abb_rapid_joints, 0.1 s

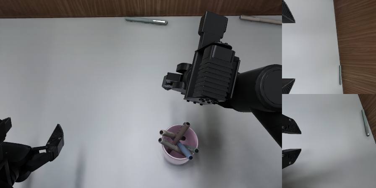R joints -36 -31 36 -106 -132 35 -89, 468 -88 167, 30 19 -93, -18 -95 -25, 33. L joints 22 18 17 -160 47 80 21, 373 235 204, 80 -9 -60, -13 -99 -2, 108. Camera 167 -25 872, 37 4 -93, 1 -100 -4
T_ROB_R: MoveAbsJ [-36.4,-31.0,35.9,-105.5,-131.8,34.8,-89.4], vmax, fine, tool0;
T_ROB_R: g_MoveTo 33.5;
T_ROB_L: MoveAbsJ [22.0,17.6,17.2,-160.0,46.7,79.8,20.6], vmax, fine, tool0;
T_ROB_L: g_MoveTo 108.0;

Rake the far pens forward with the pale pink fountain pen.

T_ROB_R: MoveAbsJ [-44.4,-37.7,50.2,-110.0,-137.5,16.4,-90.0], vmax, fine, tool0;
T_ROB_R: g_MoveTo 32.4;
